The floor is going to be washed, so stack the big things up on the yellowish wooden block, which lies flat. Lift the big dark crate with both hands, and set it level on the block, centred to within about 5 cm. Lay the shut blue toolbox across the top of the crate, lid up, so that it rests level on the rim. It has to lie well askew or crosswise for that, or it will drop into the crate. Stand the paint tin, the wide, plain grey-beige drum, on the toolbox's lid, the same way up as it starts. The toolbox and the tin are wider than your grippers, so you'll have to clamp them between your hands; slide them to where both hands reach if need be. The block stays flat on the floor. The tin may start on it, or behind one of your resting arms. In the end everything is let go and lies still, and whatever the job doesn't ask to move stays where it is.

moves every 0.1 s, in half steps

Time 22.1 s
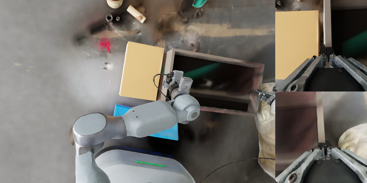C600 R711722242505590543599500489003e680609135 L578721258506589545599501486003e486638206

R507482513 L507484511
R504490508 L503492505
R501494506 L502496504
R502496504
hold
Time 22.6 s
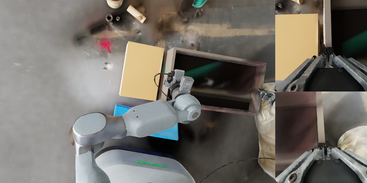C600 R712720244505589544599500489003e680608134 L579720259506589546599500486003e486638206

hold
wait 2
R503478497 L504480498
R506458492 L508458496
R505424484500504500497 L508424496500504500498
R499404479 L504404498
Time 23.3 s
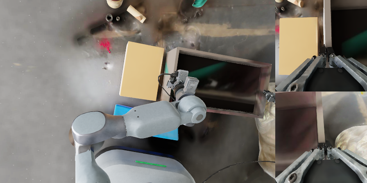C600 R713710241505590544599500488003e683602129 L580710258507589545599500485003e485635208

R473398473503506500497 L482396503501506498498
R451400468503508500497 L461398510501510498498
R416422473500506500497e515432450 L428416522502510501498e420446526
R404436482498506499497e509442466 L418430529502508501498e407436523
R391454492500504497497 L404448536502508501498
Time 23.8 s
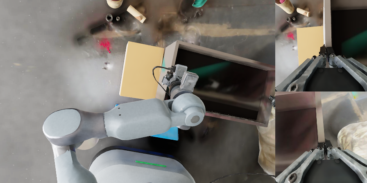C600 R697690235509589544598501479003e687588118 L566690261510589544597500478003e469624213

R386466495500504497497 L399462539503510500498
R379478503500504500497 L392474544503508500498
R378482507500506500497 L391478546500506500498e400424484
R378490514501506498497 L389486549500506500498e408420480
R375498518501504498497 L386492552502506501498
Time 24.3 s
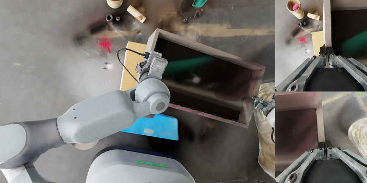C600 R668685237512589543596501473003e686592120 L539685272514589544596500471003e445609208

R377506519500504500497 L389504549502506501498
R380512519500504500497e484558561 L391510549500506500498
R378518520500504500497e478560569 L389518552
R378524520 L387524550500502500498e457452470
R380532521498502499497 L389532549499504502498e465454477
